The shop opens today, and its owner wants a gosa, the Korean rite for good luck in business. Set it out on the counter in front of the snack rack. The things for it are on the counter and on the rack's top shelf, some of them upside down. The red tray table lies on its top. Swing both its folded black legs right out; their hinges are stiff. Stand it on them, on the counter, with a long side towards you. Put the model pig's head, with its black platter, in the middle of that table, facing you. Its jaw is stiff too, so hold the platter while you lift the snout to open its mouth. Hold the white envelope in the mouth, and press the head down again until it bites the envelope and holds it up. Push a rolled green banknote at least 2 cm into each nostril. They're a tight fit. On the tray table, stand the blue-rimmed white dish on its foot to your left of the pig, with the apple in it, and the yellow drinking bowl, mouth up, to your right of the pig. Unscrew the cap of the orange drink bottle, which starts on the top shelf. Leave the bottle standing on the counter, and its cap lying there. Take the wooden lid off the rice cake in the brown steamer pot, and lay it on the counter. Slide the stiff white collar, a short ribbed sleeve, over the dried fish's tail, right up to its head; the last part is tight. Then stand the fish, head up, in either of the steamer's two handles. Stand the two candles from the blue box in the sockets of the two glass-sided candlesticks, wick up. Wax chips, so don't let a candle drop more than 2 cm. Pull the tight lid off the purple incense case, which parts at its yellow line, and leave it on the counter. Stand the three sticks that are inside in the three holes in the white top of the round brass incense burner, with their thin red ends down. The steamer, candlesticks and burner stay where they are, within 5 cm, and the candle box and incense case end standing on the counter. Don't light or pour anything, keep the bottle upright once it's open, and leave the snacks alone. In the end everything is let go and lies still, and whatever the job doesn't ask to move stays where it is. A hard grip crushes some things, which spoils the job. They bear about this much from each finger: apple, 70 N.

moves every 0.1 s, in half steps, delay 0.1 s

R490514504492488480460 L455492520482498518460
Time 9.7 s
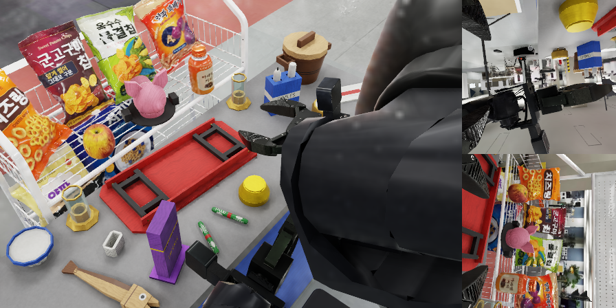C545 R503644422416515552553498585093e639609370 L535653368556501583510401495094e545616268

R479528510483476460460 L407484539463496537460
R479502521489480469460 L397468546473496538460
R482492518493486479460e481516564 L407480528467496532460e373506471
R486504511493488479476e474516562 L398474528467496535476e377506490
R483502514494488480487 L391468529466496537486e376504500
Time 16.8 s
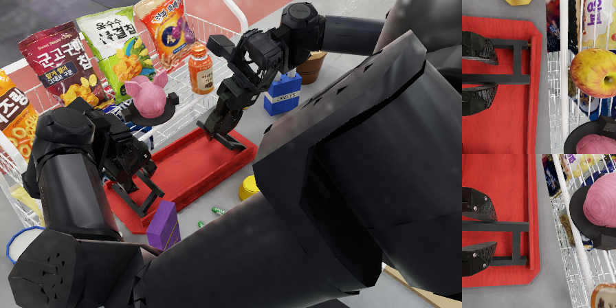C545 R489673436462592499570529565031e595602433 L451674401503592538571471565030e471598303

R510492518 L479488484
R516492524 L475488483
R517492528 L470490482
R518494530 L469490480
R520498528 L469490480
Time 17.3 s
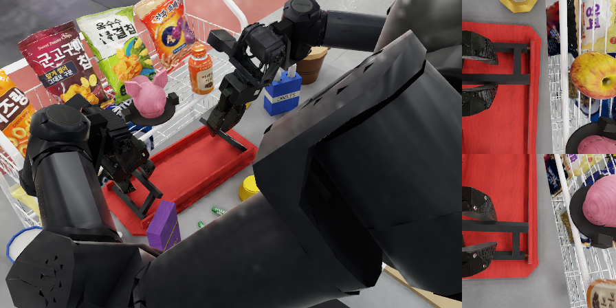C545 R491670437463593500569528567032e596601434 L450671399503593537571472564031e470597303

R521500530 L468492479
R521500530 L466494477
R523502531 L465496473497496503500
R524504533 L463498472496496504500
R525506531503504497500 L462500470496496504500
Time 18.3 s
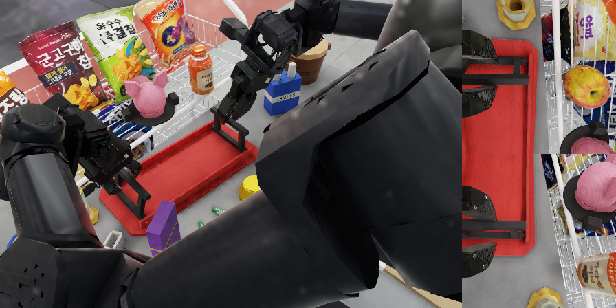C545 R497667444463593501570528566032e602597437 L444667395504592539571470563032e467594299

R524512521 L459516462493496507500
R523512520 L460518460492496506500
R520512520 L475516469494498503500
R517510517 L487508482
R510508513 L493506487
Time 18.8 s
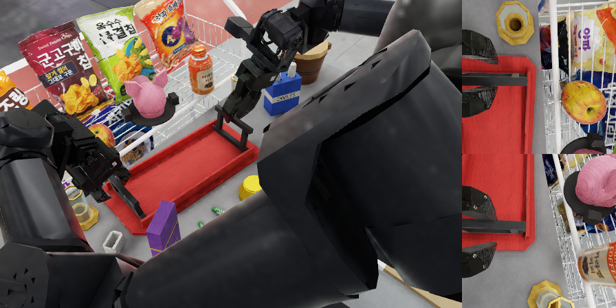C545 R500668446462593500569529566032e604596438 L439668391502592538571471564033e466593298

R506506508 L497504492494498503500
R501506504 L499502496
R496504501 L503502500
R493502499 L507500504
R492502494 L508500506e497496497
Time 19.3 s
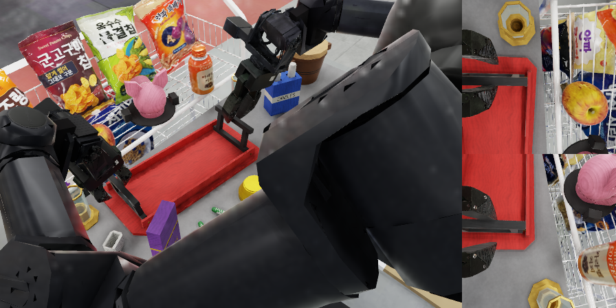C545 R500668446464593502570526566032e603597438 L440668391501593536571474566032e466593298

R493502496 L508500506e496496496
R494502494 L507498504
R494502494 L506496506
R494502494 L506496506
R494502494 L506496506
R494502494 L506496503
R496500496 L506496503
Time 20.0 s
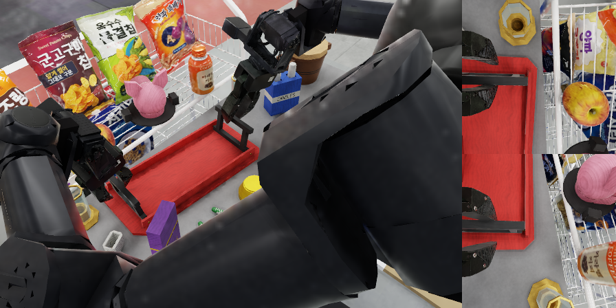C545 R499668446464593503571525566031e603597437 L440668391500594535571475566031e466593298

R497500497 L503498503
hold
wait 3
R514466492 L503476489
R528434486 L506452480
R534410489510490507529 L503444475501502501500
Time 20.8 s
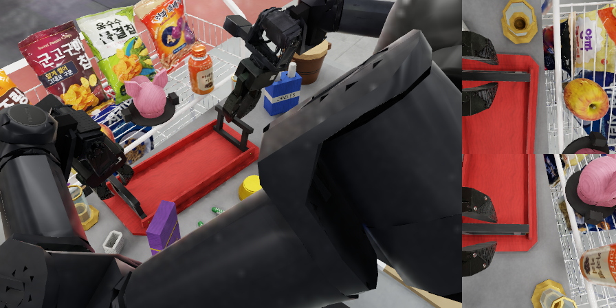C545 R501664444465594502571526565031e605596438 L441665390501593536571474566031e466593297

R537404492520480514529 L504446473
R538400490528468520522 L518470487504526504495
R538398493535460524509 L534494503511550509495
R540398492537456526500 L535500510511556511500
R541398490537456526500 L535496510511556511500e477464489
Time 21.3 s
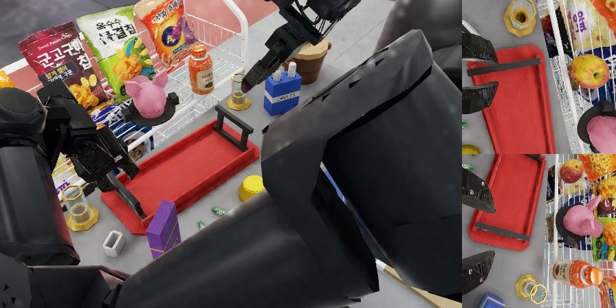C545 R510639443448585511548519586059e623583442 L447657388507591540586474544027e464590292

R542406494535462521500 L535494510511556514500e470452482
R528442492523476511500 L516500499504534513500
R520450483520476511500e540508469 L521502499504534510500
R520460494516480510500 L514500500504524504500
R513476504507494504500 L521500501506534508500
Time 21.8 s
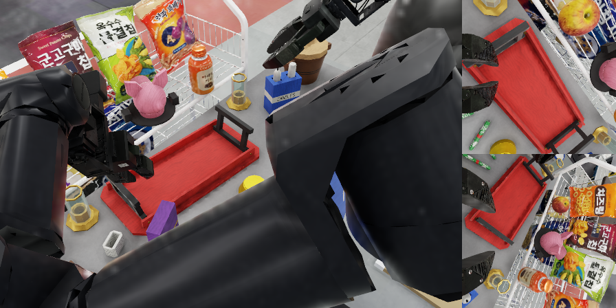C545 R517620441431572512520502598059e641567440 L455657390516589543598479507026e459582290

R504494501 L531502509510550510500
L541508504510558513500
L538514502510558513500
L540526500510558513500
L540534503508558511500
